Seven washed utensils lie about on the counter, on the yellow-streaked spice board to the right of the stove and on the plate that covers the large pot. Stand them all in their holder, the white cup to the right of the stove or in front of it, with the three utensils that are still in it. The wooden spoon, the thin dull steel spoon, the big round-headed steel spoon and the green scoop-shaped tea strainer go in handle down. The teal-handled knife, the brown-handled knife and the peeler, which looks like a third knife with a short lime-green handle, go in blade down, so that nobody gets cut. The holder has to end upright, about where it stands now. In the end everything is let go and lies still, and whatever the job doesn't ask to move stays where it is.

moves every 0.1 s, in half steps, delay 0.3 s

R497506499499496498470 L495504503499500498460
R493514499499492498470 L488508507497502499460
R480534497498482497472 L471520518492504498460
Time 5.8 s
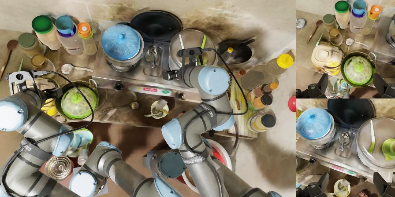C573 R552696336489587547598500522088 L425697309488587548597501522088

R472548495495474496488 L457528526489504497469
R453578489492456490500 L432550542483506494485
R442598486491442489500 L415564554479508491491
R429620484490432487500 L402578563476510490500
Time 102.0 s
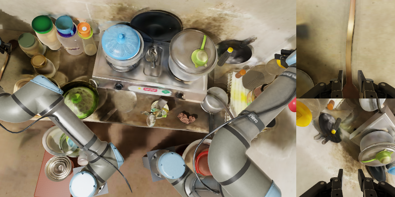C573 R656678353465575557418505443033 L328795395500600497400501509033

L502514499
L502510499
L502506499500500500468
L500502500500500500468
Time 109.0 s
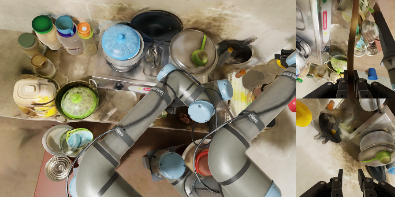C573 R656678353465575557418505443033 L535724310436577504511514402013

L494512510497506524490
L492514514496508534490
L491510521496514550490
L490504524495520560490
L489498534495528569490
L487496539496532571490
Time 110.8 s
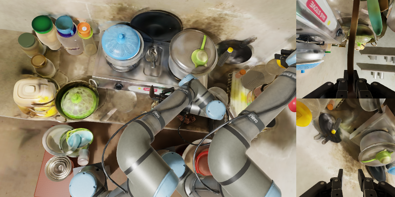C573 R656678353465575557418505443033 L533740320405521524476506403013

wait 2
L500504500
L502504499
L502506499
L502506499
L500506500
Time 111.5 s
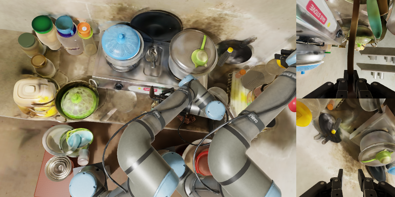C573 R656678353465575557418505443033 L533741320405521525476506403013

L500506500
L500506500
L500506500
L500504500
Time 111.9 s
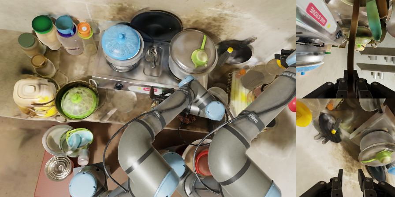C573 R656678353465575557418505443033 L533742319405521525476506403013

L502504499
L502506499
L502506499
L500506500
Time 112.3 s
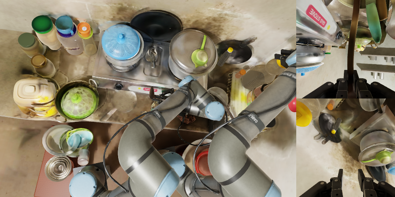C573 R656678353465575557418505443033 L533743319405521525476506403013

L500506500
L500506500
L502506499
L502504499
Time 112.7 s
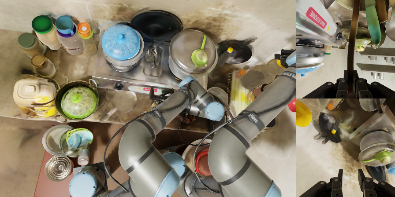C573 R656678353465575557418505443033 L534744319405521525476506403013

L502506499
L500504500
L500506500
L500506500
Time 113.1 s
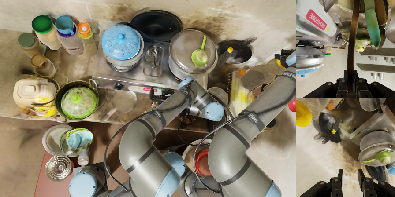C573 R656678353465575557418505443033 L534745319405521525476506403013

L500506500
L502506499
L502504499
L502506499
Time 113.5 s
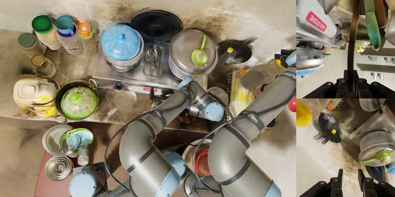C573 R656678353465575557418505443033 L534746319405521525476506403013

L500504500
L500506500
L500506500
L500506500
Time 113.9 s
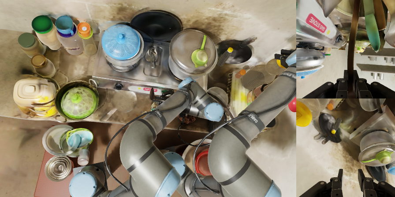C573 R656678353465575557418505443033 L534747319405521525476506403013

L502506499
L502506499
L502506499
L500504500
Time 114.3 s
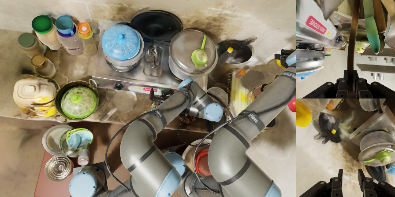C573 R656678353465575557418505443033 L534747319405521525476506403013

L500506500
L500506500
L500506500
L502504499
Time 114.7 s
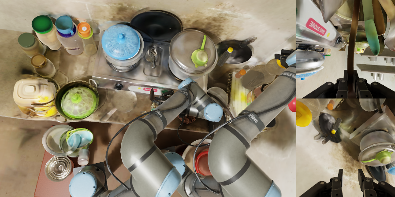C573 R656678353465575557418505443033 L534748319405521525476506403013

L502506499
L502506499
L501506502
L500506500
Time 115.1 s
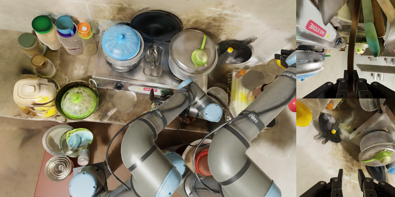C573 R656678353465575557418505443033 L534749319405521525476506403013

L500506500
L500504500
L502504499
L502506499
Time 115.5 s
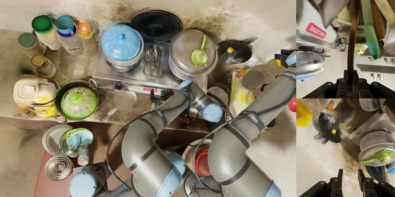C573 R656678353465575557418505443033 L534751319405521525476506403013

L502506499
L500506500
L500506500
L500506500
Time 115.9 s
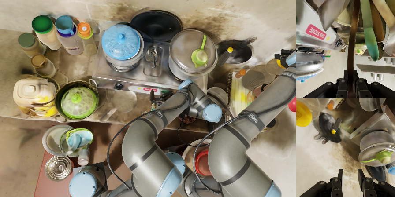C573 R656678353465575557418505443033 L535751319405521525476506403013

L501506502
L502504499
L502506499
L502504499
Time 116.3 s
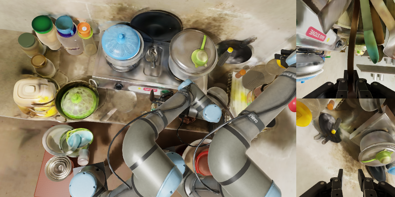C573 R656678353465575557418505443033 L535752319405521525476506403013

L500506500
L500506500
L500506500
L500506500
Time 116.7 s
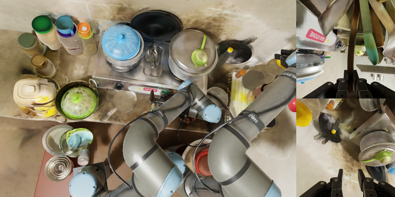C573 R656678353465575557418505443033 L535753319405521525476506403013

L500506500
L502506499
L502504499
hold
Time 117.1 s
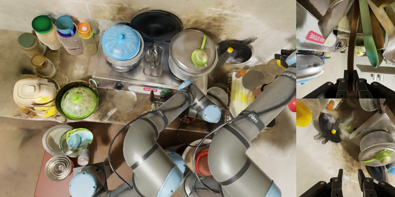C573 R656678353465575557418505443033 L535754319405521525476506403013

hold
hold
hold
L501500502502500499518
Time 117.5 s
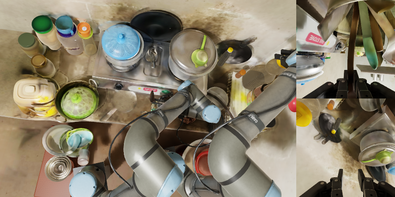C573 R656678353465575557418505443033 L535755319405521525476506403013

L501500502502500499518
L500500500500500500518
L500500500500500500508
L504500500
L506500499
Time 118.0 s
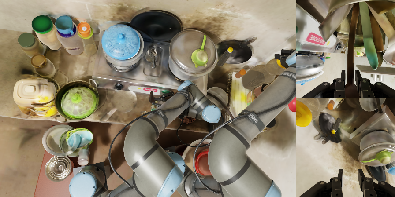C573 R656678353465575557418505443033 L535755319405521525476506403031

L516498496
L524496494
L540490489
L546486488
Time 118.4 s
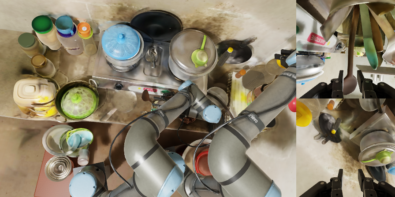C573 R656678353465575557418505443033 L536755319405521525476506403031

L561464498509496488500
L569444512519494476500
L571426538535486456506
L565424555542480444506
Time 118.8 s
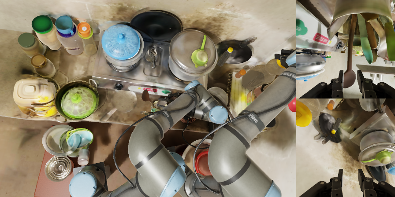C573 R656678353465575557418505443033 L544752317406522524477507403031

L555420575549474436505
L547422581549474436500
L538416589548472434500
L534412591546470434500
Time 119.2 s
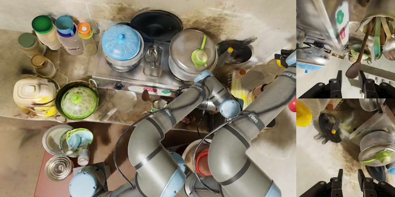C573 R656678353465575557418505443033 L557739326414545523494536407036

L527408595543468433500
L526408596541468434500
L526410596540468432500
L532412594539468430500
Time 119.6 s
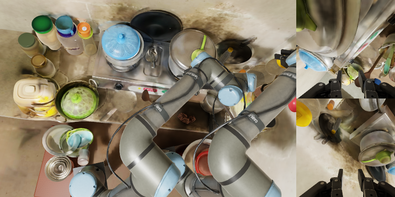C573 R656678353465575557418505443033 L564724342434570525530556423036

L547426588535470428500
L560438583533472427500
L578456575529476424500
L586462573528476423500
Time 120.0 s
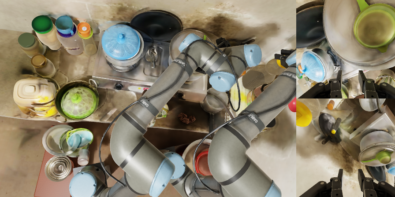C573 R656678353465575557418505443033 L570709360463586534568551447036

L587482571523480426500
L582496569519484432500
L555518550511492455500
L532528533506496474500
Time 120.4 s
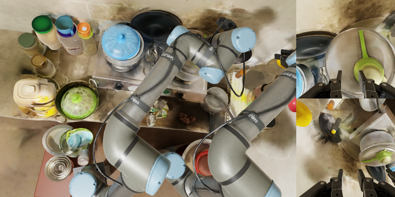C573 R656678353465575557418505443033 L588703375504587548593515466036

L509528516501498493500
L504524511
L500512504
L499504503
